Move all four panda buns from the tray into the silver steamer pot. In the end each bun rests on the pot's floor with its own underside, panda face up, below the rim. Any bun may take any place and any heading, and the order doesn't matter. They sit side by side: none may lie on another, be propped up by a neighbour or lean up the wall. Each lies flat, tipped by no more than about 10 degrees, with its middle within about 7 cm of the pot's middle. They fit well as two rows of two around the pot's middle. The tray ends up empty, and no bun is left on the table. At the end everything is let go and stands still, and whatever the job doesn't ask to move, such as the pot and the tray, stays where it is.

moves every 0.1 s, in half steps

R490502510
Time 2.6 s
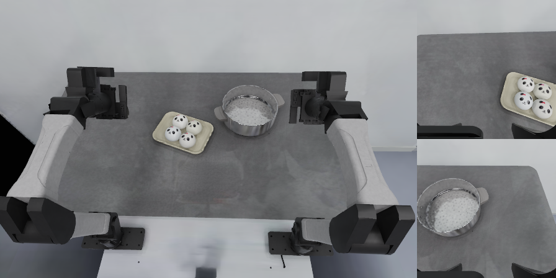C555 R573657377500569572600500500073 L418655382507567573600500490074

R478506519
R449516542497498500500
R425530561493498500500
R397550575484496501500
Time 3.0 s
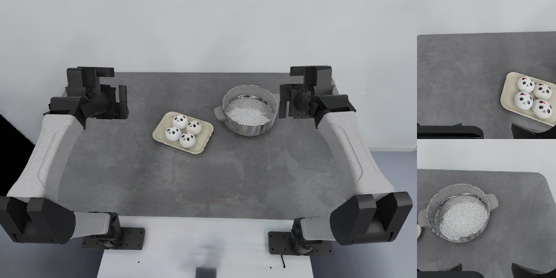C555 R563657385496569573600500505073 L418655382507567573600500490074

R381560576482494501500
R370562571480492500500
R365564561478490499500
R360568548478488499500
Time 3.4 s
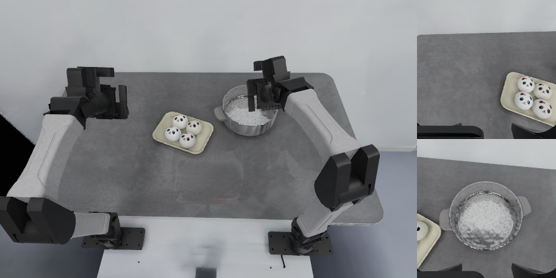C555 R540665396490575565599501514073 L418655382507567573600500490074

R358574537477488498500
R356580523475486497500
R355584517475486497500
R354588506476486495500
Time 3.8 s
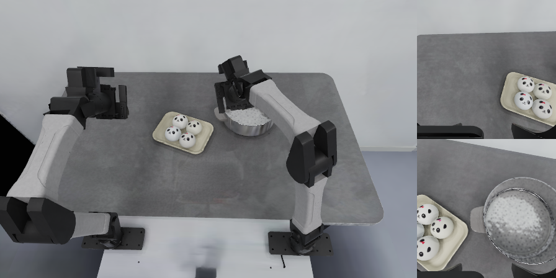C555 R518673401484581556597502524073 L418655382507567573600500490074

R354592499476484495500
R355596484479486495500
R355598477480488493500
R371596469484494495500
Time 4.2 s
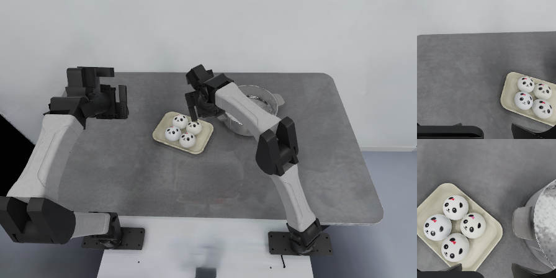C555 R490685399480587545594504535073 L418655382507567573600500490074

R385594470488498496500
R426580475492502494500
R455566484495506494500
R483550492495506494500
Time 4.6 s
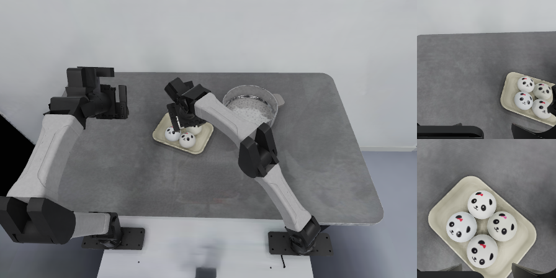C555 R476693395478588543593505537073 L418655382507567573600500490074

R498540499495506494500
R506538499495504494500
R507540498493502492500
R506542495494502491500
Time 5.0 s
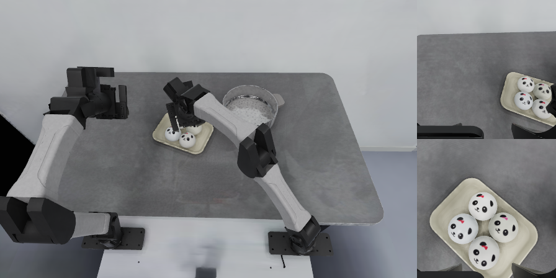C555 R475693395478587544593505536073 L418655382507567573600500490074

R505542496494502491500
R507538498493502492500
R505530496495502494500
R501510498
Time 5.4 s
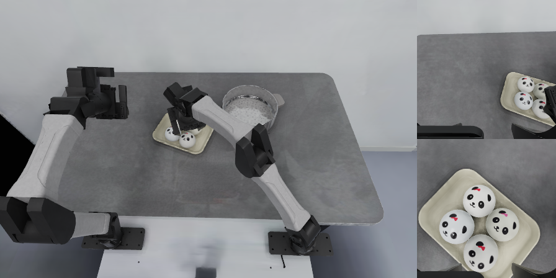C555 R476699395482590541594503535073 L418655382507567574600500490074

R499494502
R499490502
R498492499
R498496499
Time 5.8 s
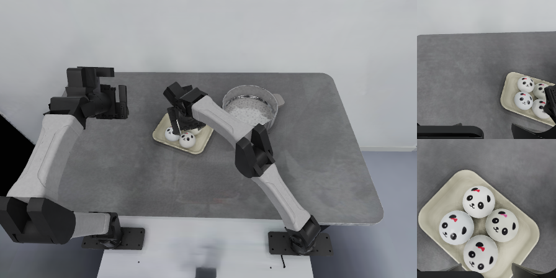C555 R476698395482589541594503534073 L418654382507567574600500490074

R498496499
R498496499
R498496499
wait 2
R494512495
R486528492
R486542492
R496556489
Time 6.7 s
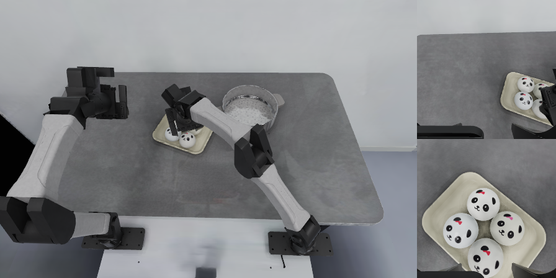C555 R473700395480588543594504535073 L418654382507567574600500490074

R501566496
R503578500495500496500
R505578496494500495500
R509576494493500492500
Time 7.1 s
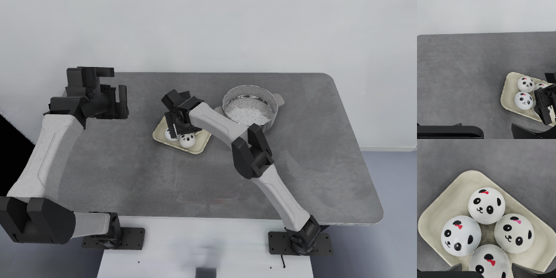C555 R472706396479587545594505535073 L418654382507567574600500490074

R510562493492500491500
R512550491492500491500
R512540491493500492500
R509530494495500496500
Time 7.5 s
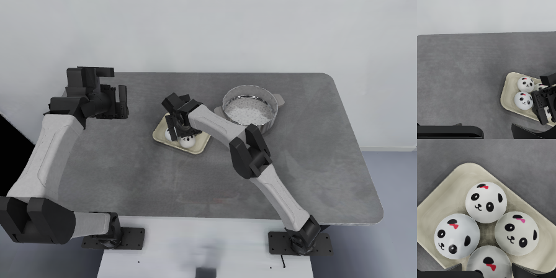C555 R472710396480588543594504535073 L418654382507567574600500490074

R509526494
R509526494495500496500
R510524493495500496500
R508516496
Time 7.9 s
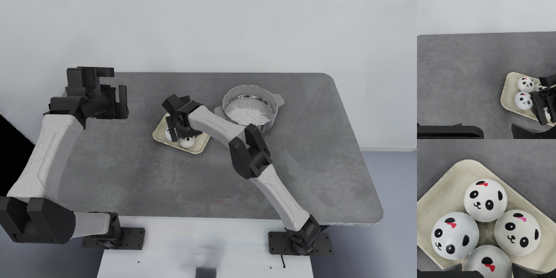C555 R473712396481589542594503535073 L418654382507567574600500490074

R505514496497500498495
R500504500498500499495
R499500502500500500490
R497500500500500500490
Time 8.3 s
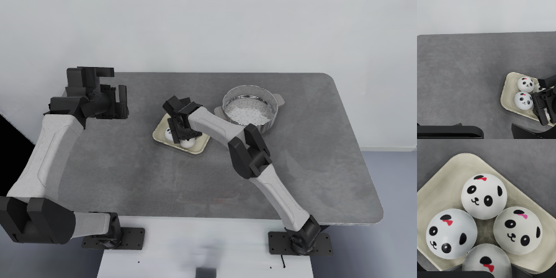C555 R473714395482589541594503535062 L418654382507567574600500490074

R497498500500500500490
R498498503500500500494
R498496503502500501495
R498496503502500501495
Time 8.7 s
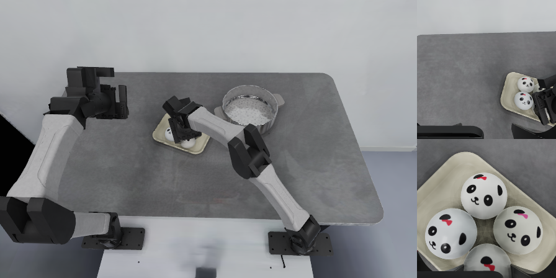C555 R473714395483590541594502535059 L418654382507567574600500490074

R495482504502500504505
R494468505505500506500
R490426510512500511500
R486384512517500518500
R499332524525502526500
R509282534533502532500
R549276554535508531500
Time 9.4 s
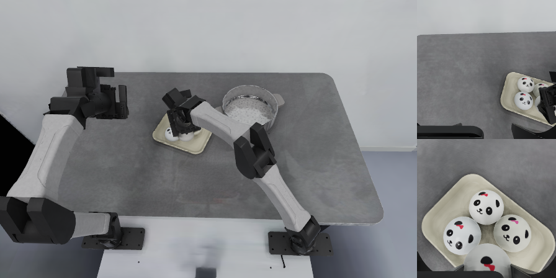C555 R472698397475584548594507535059 L418654382507567574600500490074

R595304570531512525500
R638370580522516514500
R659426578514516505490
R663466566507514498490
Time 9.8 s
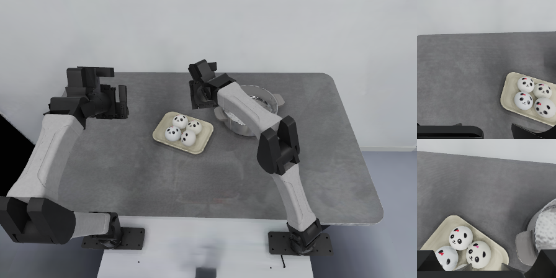C555 R493680413476575561596512524040 L418654382507567574600500490074

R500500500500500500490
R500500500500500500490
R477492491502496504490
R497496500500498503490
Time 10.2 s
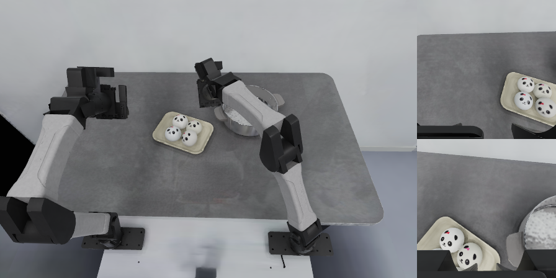C555 R494680413476575561596511524027 L418654382507567574600500490074

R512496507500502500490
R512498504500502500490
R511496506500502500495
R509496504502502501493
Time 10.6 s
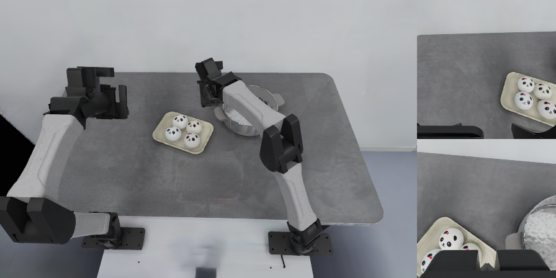C555 R495680414476575561597511523001 L418654382507567574600500490074

R509496504
R506496502500500500496
R504498498
hold
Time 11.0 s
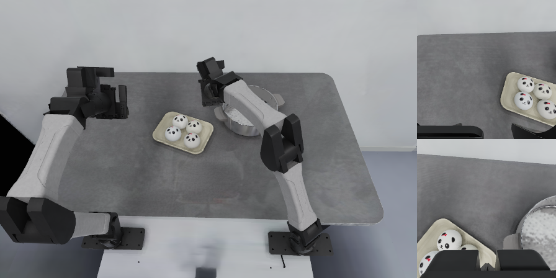C555 R496680415477575562597512522000 L418654382507567574600500490074

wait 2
R494504491500500500540
R489510484498500499540
R470528463492492494540
R451538446487486490540
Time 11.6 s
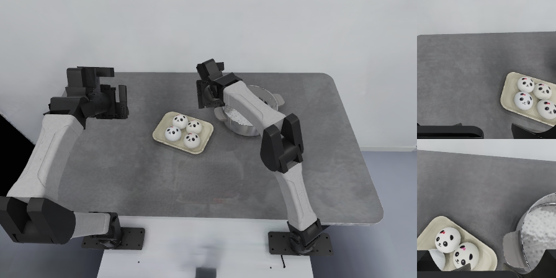C555 R496682414477576561597511522048 L418654382507567574600500490074

R431562419478476483527
R413582403469466477514
R417586411474468481500
R425572427484474485500
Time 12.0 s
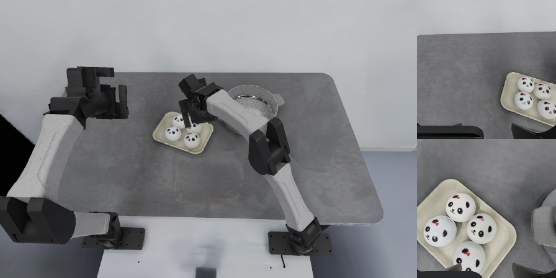C555 R485695398480588544594504535075 L418654382507567574600500490074

R450546450492484494500
R466534465497490498500
R480526480
R490520483
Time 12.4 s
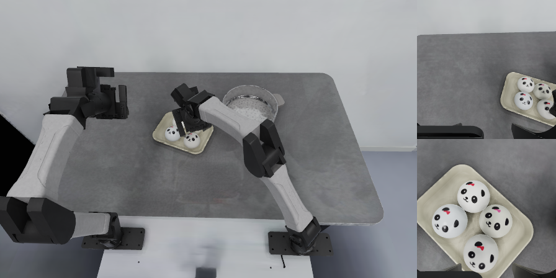C555 R481699394480589541592503539075 L418654382507567574600500490074

R491508488
R490506490
R488506489
R490506490
R490506490
R492504491
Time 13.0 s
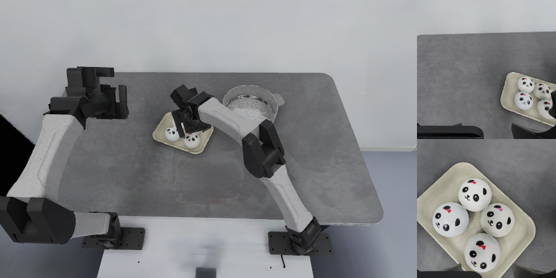C555 R481700393480589540592503540074 L418654382507567574600500490074

R494502495
hold
hold
hold
R498522503
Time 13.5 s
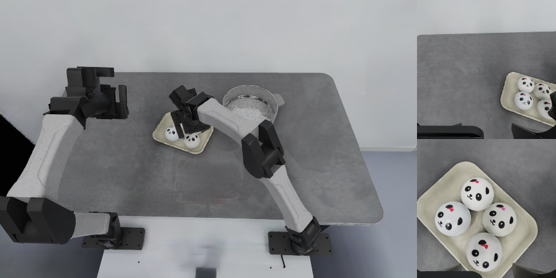C555 R480700393479589541591503540075 L418654382507567574600500490074

R494544508
R494564505
R496578505496500495500
R499576502495500494500
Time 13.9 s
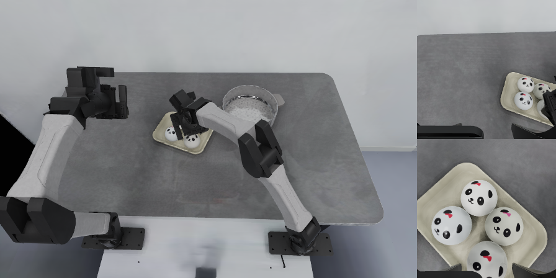C555 R478707395478588542591504540074 L418654382507567574600500490074

R500566500495500494500
R501540498
R501522498
R501514498
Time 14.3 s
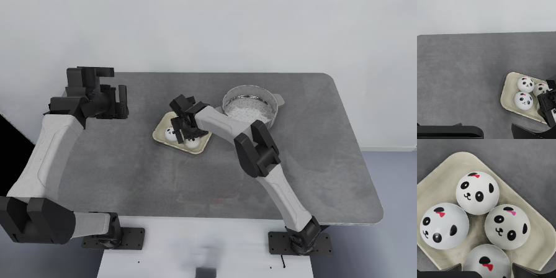C555 R478712395479589541591503540074 L418654382507567574600500490074

R501512498
R501512498
R501512498
R501510498
R503506500
R500500500500500500495
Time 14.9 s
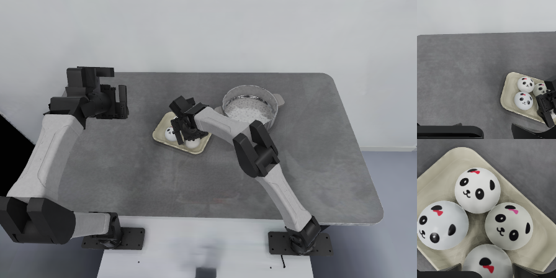C555 R478714394479589540591503540072 L418654382507567574600500490074

R500498500500500500495
R500498500500500500490
R502498501500500500490
R500498500500500500490
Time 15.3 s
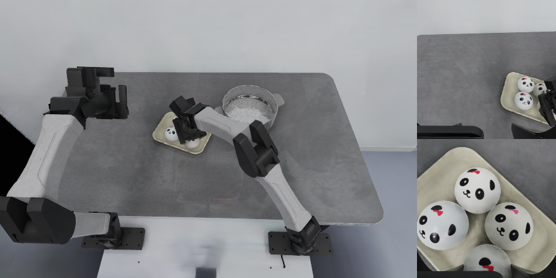C555 R478714394479589540591503540059 L418654382507567574600500490074

R500498500500500500494
R500498500500500500495
R500498500500500500495
R498484503503500502505
R496472505504500505500
R494432508510500510500
R490392513515500516500
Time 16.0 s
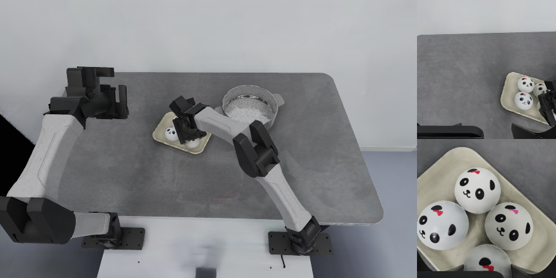C555 R478714394479589540591503540058 L418654382507567574600500490074

R499340522525504523500
R508292533533506529500
R545284553535510531500
R582306571533516527500
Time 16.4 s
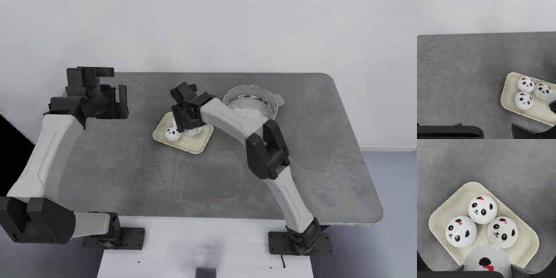C555 R478691398470581551591509540058 L418654382507567574600500490074

R627360587525522516500
R652408590518524509500
R659448581512524501500
R656462571508520499500
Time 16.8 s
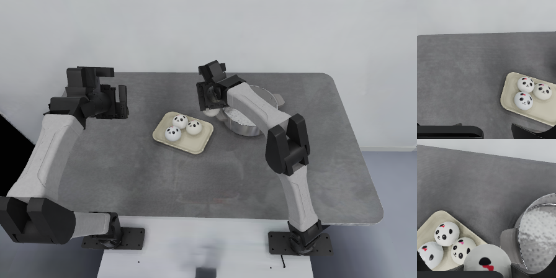C555 R501682413477577560596509526058 L418654382507567574600500490074

R654474562506518499500
R651480558506518499500
R647506547500518497500
R640528539496516495500
